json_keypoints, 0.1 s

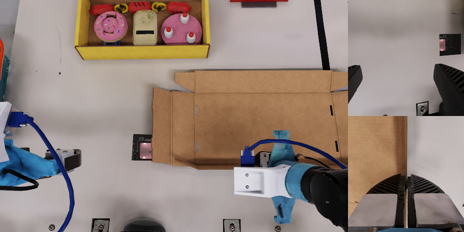R 189 -200 190, 22 20 -95, -97 0 -23, 2. L 204 208 274, 32 -23 -92, -7 -97 22, 95. Camera 122 -29 834, 27 1 -96, 0 -100 -1
{"right": {"points": [162.6, -223.8, 304.8, 200.1, -199.6, 192.9, 178.2, -199.7, 187.8]}, "left": {"points": [165.5, 235.7, 383.8, 200.3, 152.1, 286.4, 208.3, 263.6, 261.0]}}

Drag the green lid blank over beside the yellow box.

{"right": {"points": [149.8, -164.7, 303.0, 196.6, -138.8, 195.1, 177.6, -138.7, 188.7]}, "left": {"points": [160.2, 234.4, 380.5, 192.1, 149.4, 282.9, 201.0, 262.0, 256.7]}}
